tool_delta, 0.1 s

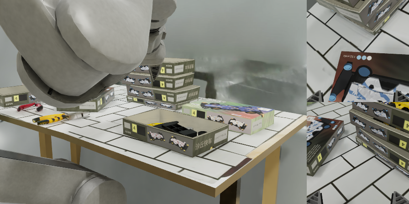R -44 130 877, -14 59 80, 99 1 17, 79. L -257 151 1164, 51 81 28, 6 29 -95, 79. Camera 267, 0 22 97, 100 0 0

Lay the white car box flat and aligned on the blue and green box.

R519493532510492487501 L507467500495488521501
